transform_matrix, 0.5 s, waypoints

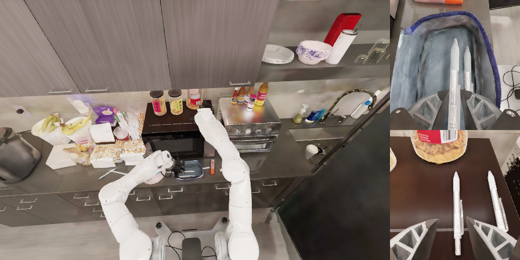R 724 -104 340, 71 0 -71, 1 -100 0, 32. L 487 27 53, 10 -50 -86, -99 -2 -11, 13. Camera -96 -18 1129, 67 -4 -74, -6 -100 -1
right matrix: 0.705 0.006 0.709 0.724 0.005 -1.000 0.003 -0.104 0.709 0.001 -0.705 0.340; gripper: 0.032
left matrix: -0.041 -0.994 0.105 0.487 -0.865 -0.017 -0.501 0.027 0.500 -0.111 -0.859 0.053; gripper: 0.013

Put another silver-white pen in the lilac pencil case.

right matrix: 0.711 0.022 0.703 0.736 0.019 -1.000 0.012 -0.110 0.703 0.005 -0.711 0.308; gripper: 0.028
left matrix: -0.042 -0.994 0.102 0.484 -0.865 -0.015 -0.501 0.031 0.499 -0.110 -0.859 0.027; gripper: 0.028
